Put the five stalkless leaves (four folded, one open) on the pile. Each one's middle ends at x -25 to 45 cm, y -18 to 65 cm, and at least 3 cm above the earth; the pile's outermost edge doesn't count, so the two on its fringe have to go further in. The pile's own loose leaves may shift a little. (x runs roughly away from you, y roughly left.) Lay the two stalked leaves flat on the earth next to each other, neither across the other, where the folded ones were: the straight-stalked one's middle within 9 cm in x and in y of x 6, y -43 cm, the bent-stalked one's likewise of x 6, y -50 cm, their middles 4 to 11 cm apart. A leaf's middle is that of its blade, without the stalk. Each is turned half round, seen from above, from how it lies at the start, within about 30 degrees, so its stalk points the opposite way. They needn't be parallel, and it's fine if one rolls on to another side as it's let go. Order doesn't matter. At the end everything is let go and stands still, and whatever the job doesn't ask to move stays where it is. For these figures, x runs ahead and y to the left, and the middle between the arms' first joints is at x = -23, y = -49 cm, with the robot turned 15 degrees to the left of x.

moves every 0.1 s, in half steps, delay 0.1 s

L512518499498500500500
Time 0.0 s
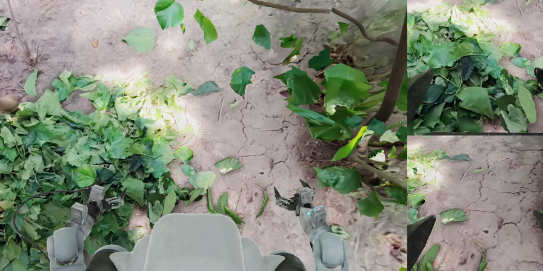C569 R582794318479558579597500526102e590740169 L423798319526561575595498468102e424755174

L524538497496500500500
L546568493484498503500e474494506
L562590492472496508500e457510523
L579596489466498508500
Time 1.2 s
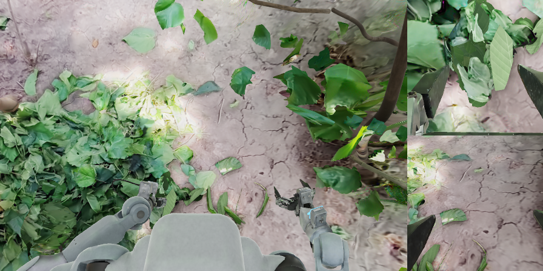C569 R582794318479558579597500526102e590740169 L455847313507595531598499481073e381761232

L554598503479498511500
L534578496488498507500
L516556499e516508535
L504530496e496494528
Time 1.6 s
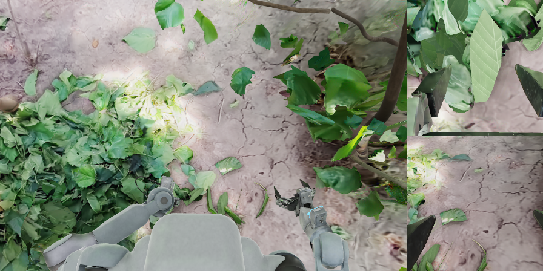C569 R582794318479558579597500526102e590740169 L466867313499599516598504482068e395776249

L498510502
L498502502
L500500500
hold
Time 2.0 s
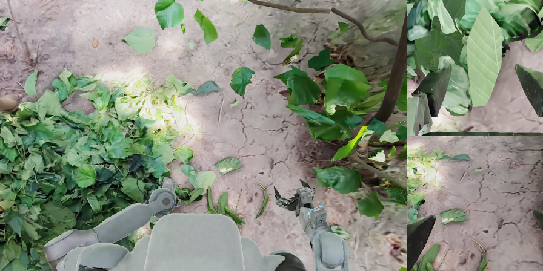C569 R582794318479558579597500526102e590740169 L467871312498599515598505482068e395775252

L500518500
L498538500
L498550498e500496528
L498550498e498492538
L494538500
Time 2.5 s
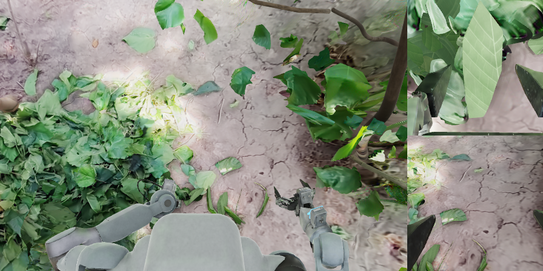C569 R582794318479558579597500526102e590740169 L468877312499599516598504482068e395775254

L494532500
L500522500e500492528
L500516500e494488534
L496506504500502500460
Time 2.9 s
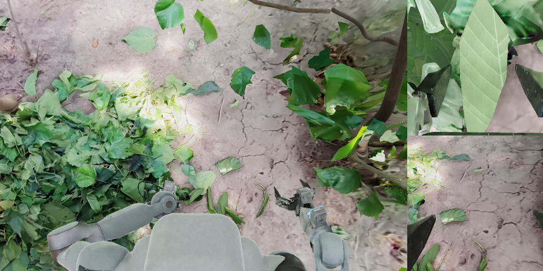C569 R582794318479558579597500526102e590740169 L467884312498599516598505482068e395774259

L498502500498500500460
L498500500498500500460
L498500500500500500462
L500500500500500500464
